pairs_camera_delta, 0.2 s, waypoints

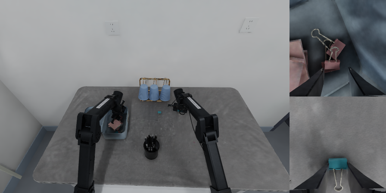R 258 105 1073, 13 39 91, 97 16 -20, 23. L -168 137 1025, 7 48 87, 41 -82 41, 32. Camera 854, -2 -71 -71

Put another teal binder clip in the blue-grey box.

R: position x=+0 y=-1 z=+1 rotation rx=+0.2 ry=-0.3 rz=+0.1 grip=-23 | L: position x=+0 y=-1 z=+0 rotation rx=+0.2 ry=+0.2 rz=+0.0 grip=+1
